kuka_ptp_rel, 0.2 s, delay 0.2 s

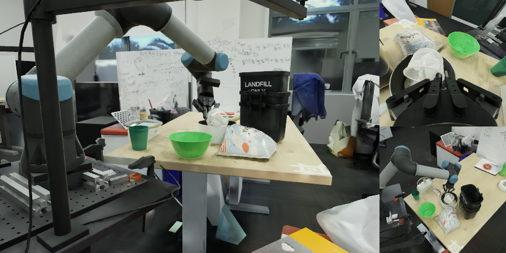R joints -180 -43 68 -77 -123 -228, 615 2 108, -52 -54 -66, -81 56 17, 6. Camera -204 -704 278, 70 69 -20, 70 -71 0

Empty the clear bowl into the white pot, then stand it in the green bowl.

PTP_REL {A1 1.30, A2 3.59, A3 -3.87, A4 8.73, A5 -4.45, A6 6.18}
GRIP(0.3)
